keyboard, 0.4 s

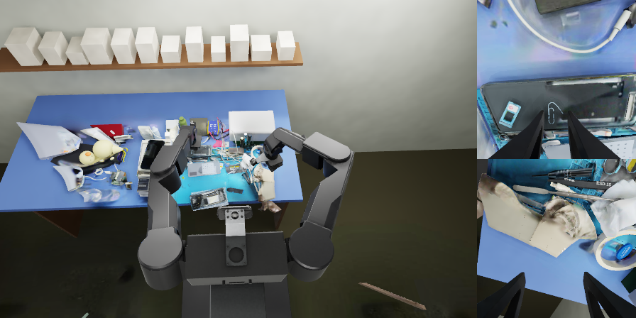R 159 1177 684, 0 100 0, -43 0 90, 61. L -220 1251 815, 0 100 8, 100 1 -7, 25. Camera 1287, 1 85 52, 100 -1 0

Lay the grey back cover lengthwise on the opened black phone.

L> d17 r21 s32 e28 j2 z24
